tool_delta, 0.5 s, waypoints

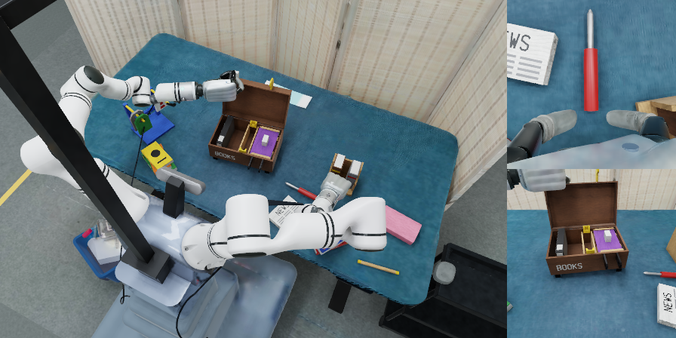R 237 1103 582, -29 94 18, 53 0 85, 30, tips -2 94 123, -15 120 150, -15 87 76, -34 79 72, -51 80 66. L -57 901 920, 40 34 85, 91 -1 -42, 0, tips -1 97 111, 21 106 144, 21 87 84, 37 78 73, 54 80 67. Camera 1155, 1 85 53, 100 -1 0

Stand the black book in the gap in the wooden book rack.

R500500499500500500505t500501498 L495501473500500500503t500500501i500502501
